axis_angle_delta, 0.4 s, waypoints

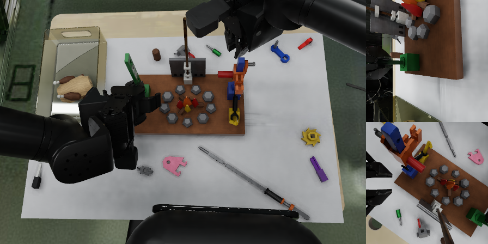R 514 -71 152, -18 4 -98, 82 56 -13, 19. L 445 168 95, 71 -5 -70, 7 100 0, 8. Camera 137 8 821, 29 6 -96, 1 -100 -6

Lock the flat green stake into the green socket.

right position: 0.0 0.0 0.0; gripper: 2.0
left position: 0.2 0.4 0.0; rotation: 0.00 0.00 -1.00 28.7; gripper: 0.0
